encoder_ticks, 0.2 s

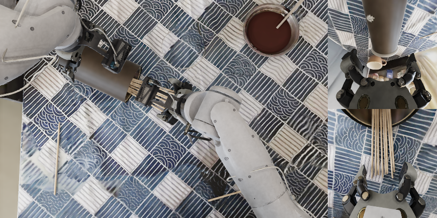R joints -67 -83 58 -83 -79 -34 62, 412 5 15, 24 45 -86, 91 -42 3, 96. L joints -17 -69 43 -65 48 -57 -11, 504 202 145, 0 1 -100, -91 42 1, 121. Camera 292 -6 866, 11 2 -99, 0 -100 -2
1287,1103,2712,1102,1153,1664,2752,96,1853,1261,2532,1304,2599,1401,1918,121

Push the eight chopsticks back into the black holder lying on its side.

1286,1104,2709,1110,1147,1663,2742,95,1853,1261,2532,1304,2599,1401,1918,121
